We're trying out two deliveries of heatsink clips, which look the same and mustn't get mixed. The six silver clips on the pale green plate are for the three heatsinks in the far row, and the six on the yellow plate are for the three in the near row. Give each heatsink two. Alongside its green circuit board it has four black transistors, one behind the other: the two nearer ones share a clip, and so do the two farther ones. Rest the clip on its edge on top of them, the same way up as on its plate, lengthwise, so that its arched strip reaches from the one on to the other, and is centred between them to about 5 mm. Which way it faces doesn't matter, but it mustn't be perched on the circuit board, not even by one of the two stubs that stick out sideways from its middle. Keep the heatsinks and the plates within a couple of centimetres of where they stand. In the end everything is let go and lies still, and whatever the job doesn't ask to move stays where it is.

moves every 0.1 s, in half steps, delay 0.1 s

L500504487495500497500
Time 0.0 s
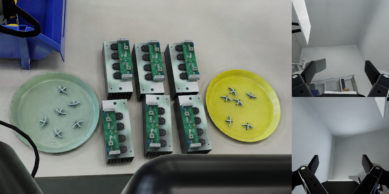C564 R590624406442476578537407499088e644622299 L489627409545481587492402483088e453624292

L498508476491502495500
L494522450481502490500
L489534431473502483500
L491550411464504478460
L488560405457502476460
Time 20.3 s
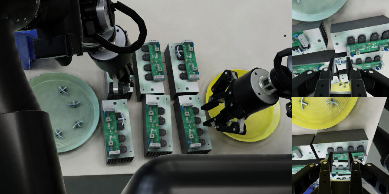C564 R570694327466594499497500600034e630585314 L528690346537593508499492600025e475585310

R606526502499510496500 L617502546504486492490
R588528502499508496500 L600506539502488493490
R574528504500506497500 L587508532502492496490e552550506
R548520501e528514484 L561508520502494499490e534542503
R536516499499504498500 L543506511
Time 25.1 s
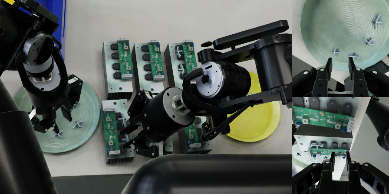C564 R521692310459591491479500598026e597594319 L489701320518597484566500575034e463583306

R501502504
hold
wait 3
R500506500 L514504507
R500510500 L527510511
R500516500 L534516513
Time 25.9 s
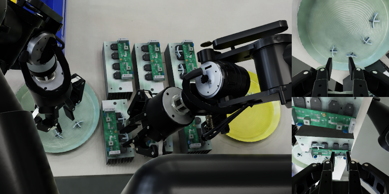C564 R522693311459591492479499598026e597595319 L492702322518597485566500575034e466584307

R500518500 L536520512e544518518
R500516497 L526526509497502500500e543522517
R500514497 L515532506
R500512500 L506532500
R500510500 L503526497
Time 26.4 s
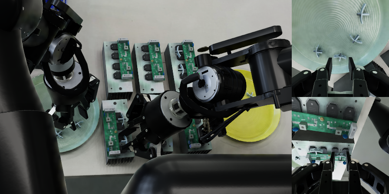C564 R521696311459591492479499598026e596597319 L498708324518597483567501575034e473589310

R500506500 L502516499
R500504500 L502510499e517504504
R500504500501498502514 L500504500502500499466e517498504
R500502500500498500508 L500502503501502502466
R502502499500500500506 L500500500500502500475
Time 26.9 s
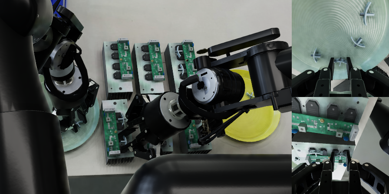C564 R521697311459591491478499598034e596598319 L498711323518597484566500575026e475591311

Re506508500 L500500500500500500475
L498500501500500500475
hold
hold
hold
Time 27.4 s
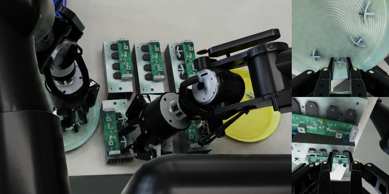C564 R521697311459591492478499598034e598597319 L498711324518597484567500574026e476589311

hold
R500484500 L500488500
R500468500 L500478500
R528460521503496497500 L508456509501490502490
R559462539505490496500 L515442518504480502490
R590478560506484492500 L531432537507472502490
R603492567508480491500 L540430550507464502490
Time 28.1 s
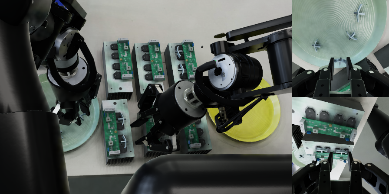C564 R532690316462592490470498595034e604590319 L501700327518598488556500583026e476582310

R611502574509480489500 L551440561507460502490e530460496
R610506572510480487500 L554454567506456500490e536474499
R612510571508478488500 L556468570507456499490
R609512571508476488500 L559476573509456498490
R612518571507476486500 L562488571507456496490
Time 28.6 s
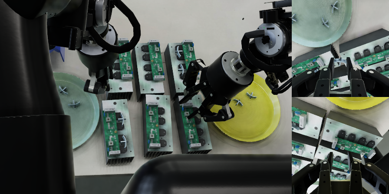C564 R560692332474596489449496586034e613584318 L514689344520598501517495598026e482577310

R608522566505476488500 L563494572507456496490
R609528565504478489500 L561504569505460496490
R608532563502480490500e495524504 L562510568505464493490e526558512
R593532555504484492500e488528505 L553516554503472495490e519560510
R580532545504486492500 L543520542502478496490
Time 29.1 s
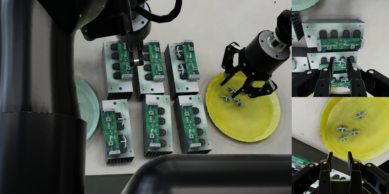C564 R586698348485598488432498574034e615588319 L528689362521597514481490598026e489585312

R554526530500492494500 L529518528500486497490
R538522520500496494500e481524503 L521516516500492497490
R516512510 L511508507
R505504503 L507504499
hold
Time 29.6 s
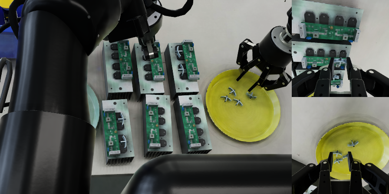C564 R594702353488599488429500571034e612594319 L532692367522596516474490596026e493593313

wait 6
R487508497 L500508500
R476514496 L500514500
R476526494 L500520500
R481532495 L498520501
R491532495 L499518498
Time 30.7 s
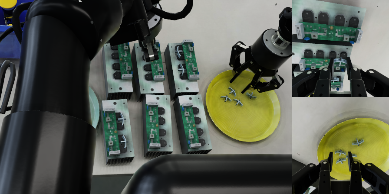C564 R590707352489599488429500570034e610597319 L533695367522596516474490596026e493596313

R496528498 L499516498
R500518500e483516499 L499510498
R499512498e484508500 L499506498e490512501
R503506500500500500466 L499502498500500500514e489510499
R500502500500502500466 L499502498499498498508
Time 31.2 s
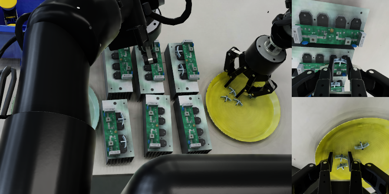C564 R589711352488599488429500571026e607600319 L533697367522596516474490596027e493598312

R502502499500500500475 L497502500500500500506
R502502499500500500475
R502502499500500500475
R502502499
R502502499
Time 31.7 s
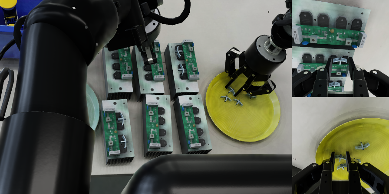C564 R589711352488599489429499571026e607600319 L533697367522596516474490596034e492598313

R502500499
R500488497 L499484498
R500476497 L499470498500504500500
R490452498500508500490 L477464488501526507500
R479434494502514499490 L453470472500548513500
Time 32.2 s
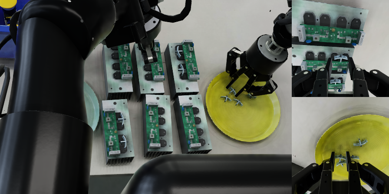C564 R589707351488599488431500573026e607594319 L531694365522597514483490598034e491594313

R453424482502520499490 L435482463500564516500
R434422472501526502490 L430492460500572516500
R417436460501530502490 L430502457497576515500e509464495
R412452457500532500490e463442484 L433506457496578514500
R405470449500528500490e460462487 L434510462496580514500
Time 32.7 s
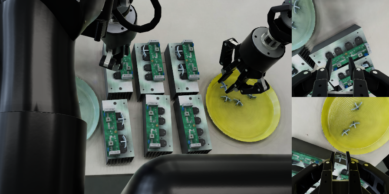C564 R573691343485599492453500588026e604578317 L515692354514599501549492587034e488586312

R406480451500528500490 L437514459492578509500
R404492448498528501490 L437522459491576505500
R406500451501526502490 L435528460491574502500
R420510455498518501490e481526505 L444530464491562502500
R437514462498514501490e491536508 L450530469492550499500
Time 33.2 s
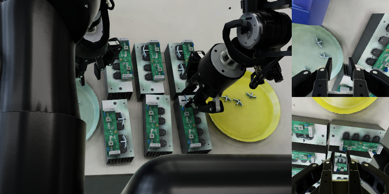C564 R549690331484599497478499598026e595576316 L498699342505599486595500531034e487588312

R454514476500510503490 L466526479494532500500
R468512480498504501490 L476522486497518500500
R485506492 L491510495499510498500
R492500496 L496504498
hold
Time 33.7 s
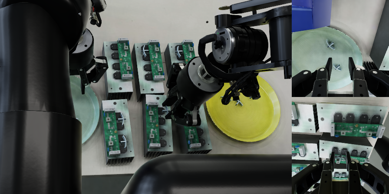C564 R544692328484599497482500598026e593581317 L494702340503598483598500518034e486591313

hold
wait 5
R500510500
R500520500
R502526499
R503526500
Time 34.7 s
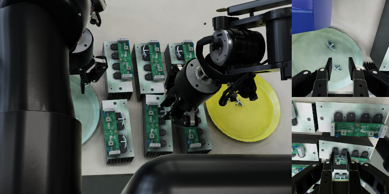C564 R543695328483599497482500598026e593583317 L494703340503598483598500518034e486591313

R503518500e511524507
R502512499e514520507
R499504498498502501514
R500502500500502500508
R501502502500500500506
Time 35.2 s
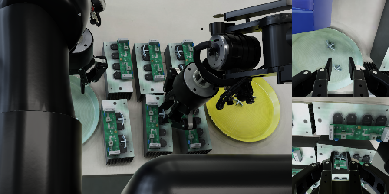C564 R544697328484599497482500598034e594586318 L494703340503598483598500518034e486591313

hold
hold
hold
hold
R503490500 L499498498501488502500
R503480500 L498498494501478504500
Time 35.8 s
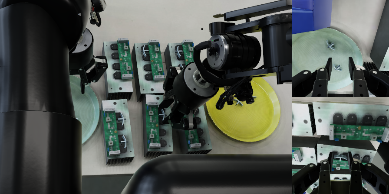C564 R544697328483599497482500598034e595585318 L494703340504599484598500521034e485590312

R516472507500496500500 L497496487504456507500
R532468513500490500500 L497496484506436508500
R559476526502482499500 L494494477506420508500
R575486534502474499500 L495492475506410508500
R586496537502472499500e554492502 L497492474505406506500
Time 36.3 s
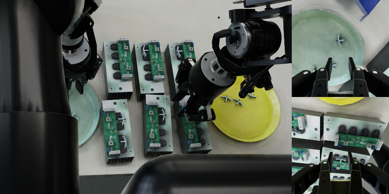C564 R556691333484599494465500594034e602580318 L493702336504600493560503580034e481584311

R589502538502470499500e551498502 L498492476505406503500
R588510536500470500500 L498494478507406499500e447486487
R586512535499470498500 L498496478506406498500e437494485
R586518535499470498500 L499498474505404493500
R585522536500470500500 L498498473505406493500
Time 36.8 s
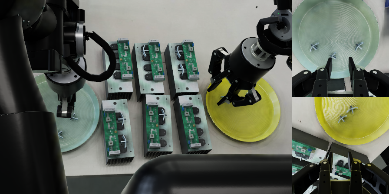C564 R576694341486599490441500581034e610581318 L492701332506600504484497599034e471581308

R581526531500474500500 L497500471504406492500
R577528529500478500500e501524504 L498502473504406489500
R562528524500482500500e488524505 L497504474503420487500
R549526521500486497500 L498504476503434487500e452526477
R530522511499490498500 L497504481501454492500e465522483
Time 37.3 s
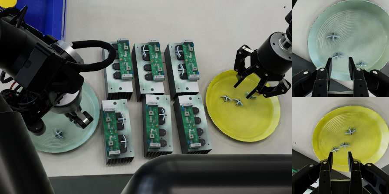C564 R593701348488599488425500567034e612587319 L491702326508599514417498556034e459585304

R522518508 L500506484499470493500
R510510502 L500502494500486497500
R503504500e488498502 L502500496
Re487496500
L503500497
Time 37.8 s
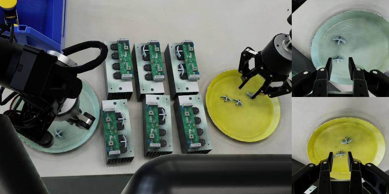C564 R595703348489598487425500566034e612590319 L491702325508599515412500548034e455587302

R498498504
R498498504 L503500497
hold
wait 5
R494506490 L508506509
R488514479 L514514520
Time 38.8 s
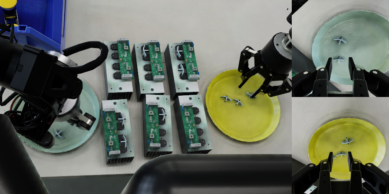C564 R595703348488599487425500566034e611590319 L492703325508599515412500548034e456588303

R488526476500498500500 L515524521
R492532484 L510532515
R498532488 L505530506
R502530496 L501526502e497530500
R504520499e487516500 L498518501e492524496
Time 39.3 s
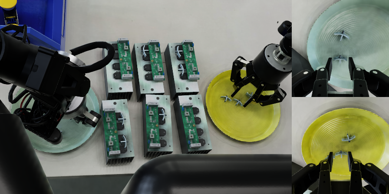C564 R592709345488599487424499565034e609593320 L495709328508598515413500548034e459593305

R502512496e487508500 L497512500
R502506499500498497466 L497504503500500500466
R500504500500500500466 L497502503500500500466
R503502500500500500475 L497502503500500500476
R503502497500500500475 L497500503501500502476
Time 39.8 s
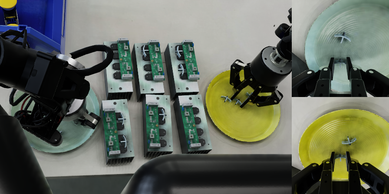C564 R592711345489599487424500565026e608595320 L494711328509599515412501548025e459596305

R503502500500500500475 L497500503501500502476
hold
hold
hold
L501484502500502500490
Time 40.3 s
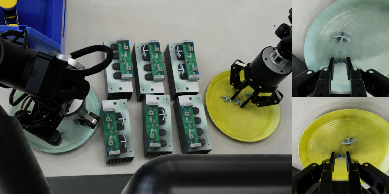C564 R592711345489599487424500565026e608595320 L494711328508599515412500548025e459594305

L501468502
L516440513501518502490
L528422521501532502490
L553418542503544500490
L568426553504552502490
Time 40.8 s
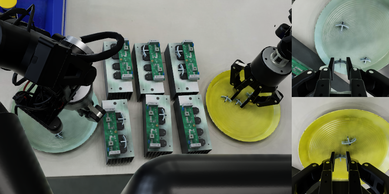C564 R592711345489599487424500565026e608595320 L502695332511599511428500569025e463586306

L581444563504558502490
L587462563504558502490
L591482565506558500490
L594494562506556500490e607502525
L583506553504546502490e604512518
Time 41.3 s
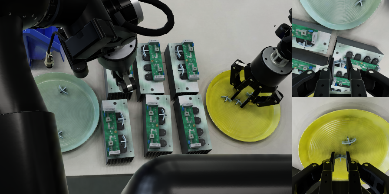C564 R592711345489599487424500565026e608595320 L522689346516598508467498595025e477583310

L572514549505538503490
L551518533503524500490
L531518518502514499490
L513510510500506500490
L504504502
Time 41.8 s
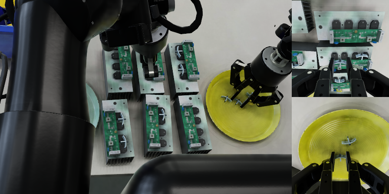C564 R592711345489599487424500565026e608595320 L533692354517598507488495599025e492588312

hold
hold
hold
L498512501
L498522501
L502524499
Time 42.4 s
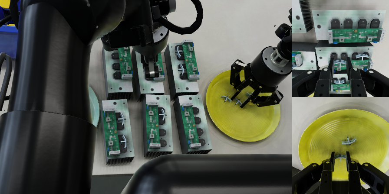C564 R592711345489599487424500565026e608595320 L533695354516598506488496599025e493590312

L502524499
L500516500
L500510500
L501504502503500500514
L501502502503500500509
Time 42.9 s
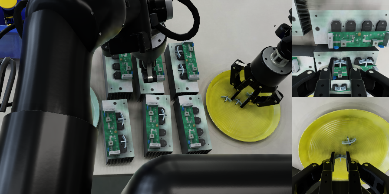C564 R592711345489599487424500565026e608595320 L533698354516598507488495599026e494593313

L502500499500500500506e490506501
Le490506501
hold
hold
hold
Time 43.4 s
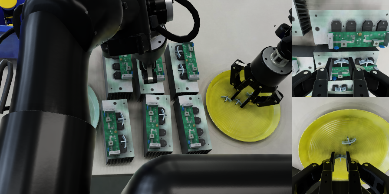C564 R592711345489599487424500565026e608595320 L533698354516598507488495599034e493593313

hold
hold
hold
R500488497 L500490500
R499474498500502500490 L500478500
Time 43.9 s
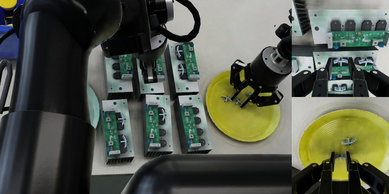C564 R593710344489598487424500565026e608592319 L533697354516598507487495599034e491592313

R481448493502512499490 L479468494499492498500
R466432484502522499490 L456468488499482498500
R437432469501532502490 L428478482497470500500
R423438458503540500490 L415488477497462500500
R409452448500542500490 L407500476497458500500
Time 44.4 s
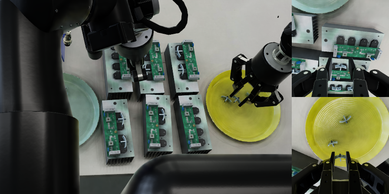C564 R583697338487599491443500582026e606579318 L520692351515599509468496595034e481586311

R408462446500542500490 L407506473496456498500
R406474443501542502490 L407516471496456498500e443486482
R404482442501542502490 L410520471496456498500e453488482
R406490441500540503490e490514503 L411522475497460500500
R406494441500538503490e489528509 L418528477499462498500
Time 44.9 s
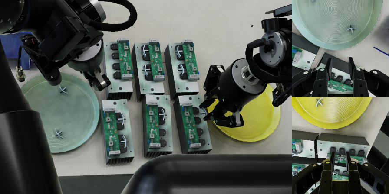C564 R558691324485599499486499599026e599574316 L495696344511599513432498573034e465584307

R416500443497532505490 L431532477497468497500
R429506450497522503490 L445532478497476497500
R452506465498514501490 L464524486499484498500
R465504477498508501490 L477520488500490500500e497506500
R484502490 L491510495e504500502
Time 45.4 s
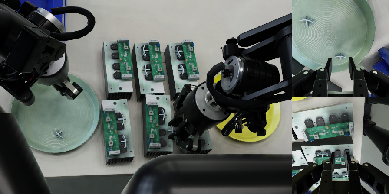C564 R545692315483599500503500600026e595578316 L484702341510598514421500561034e458587304

R490500498 L497504497
R496498501 L503498500
R496498498
R496498498
R496498498
hold
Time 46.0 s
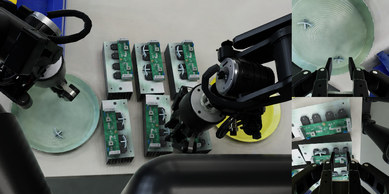C564 R544692315483599500503500600026e594579316 L484703340510598514421500561034e459587304

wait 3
R500508500 L509508508
R500514500 L517514517
R501520502 L518526516
R501522502 L513534513
R501520502 L508534504
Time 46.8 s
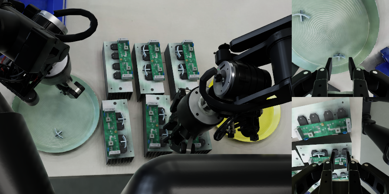C564 R544695315483599500503500600026e593581317 L487707344510598514421500561034e461590306

R500516500 L504528502
R500510503 L502518499
R500506503e509514505 L502512499
R500504503501500502514e512514505 L500506500498502501466
R500504500501500502508 L500504500498502501467
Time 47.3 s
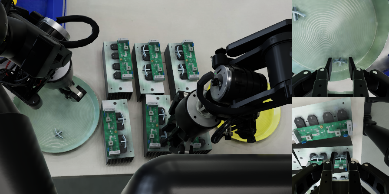C564 R544697315483599501503500600027e593584317 L488711344511598514421500561025e463594307

R502502499500500500506 L498502501500500500476
L500502500500500500476
L500502500500500500476
hold
R501486502 L499492498
R501472502 L499484498
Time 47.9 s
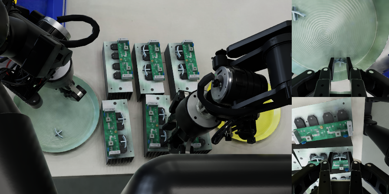C564 R544696315483599500503500600034e596582317 L488710343511599513421500561026e463592307

R532468520502484499500 L500466494500504500490
R562472537502470499500 L505452488501508502490
R589482556502464496500 L516438482504516502490
R600490560502458496500 L528432477504524502490
R604498564503454495500 L542434494504532502490
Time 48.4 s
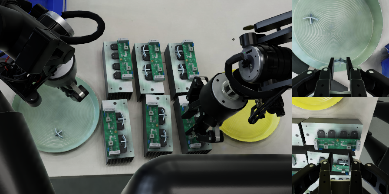C564 R559691323485599496474500597034e603576317 L491699339511599513428499570026e462585306

R601502561502450496500 L553440510504536502490
R597506560502448499500e538502499 L563456531507538502490
R600508560502450499500 L564470545507540502490
R599514556499452498500 L559486561507540502490
R600518557499450498500 L555496569507538502490e573510525
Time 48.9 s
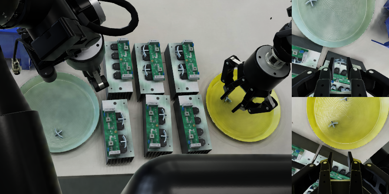C564 R583693337489599490431500572034e612577317 L505689347514598513456494590026e470579307

R600524557499452498500 L544506568505532503490e569522523
R599526556498456501500e505548509 L535508567505528503490
R587528547498464501500e499554508 L526512556504520502490
R577530539499470498500 L519514544503516503490
R549526527500482500500 L513512531501510502490
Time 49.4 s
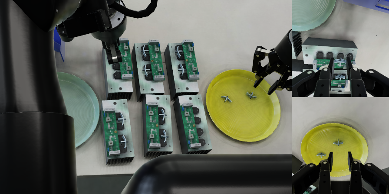C564 R607699351493599485408499539034e615588319 L513691363515598513478490597026e483585312

R535522517500490500500 L508510522503506500490
R516512507 L503506510
R507506502
hold
hold
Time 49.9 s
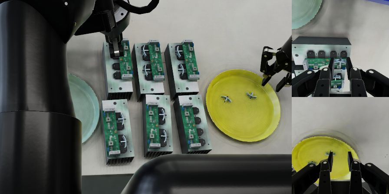C564 R610701352493599485407499536034e616594319 L514692365516598514480489597026e486589312

hold
R486504496 L500506500
R474510491 L500512500
R464514488 L500516500
R460516489 L500516500
R470524492 L500516500
R479530494 L498514501
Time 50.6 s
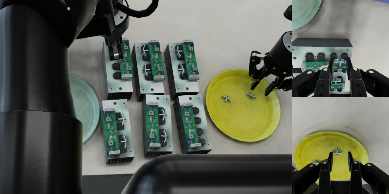C564 R602705350493599484407499536034e613596319 L514695365516598514480489597026e486591313

R492530496 L498512501e490518501
R494524500 L500510500e489518499
R498516501 L502506499
R498510501
R500504500500500500466 L497500503500500500514
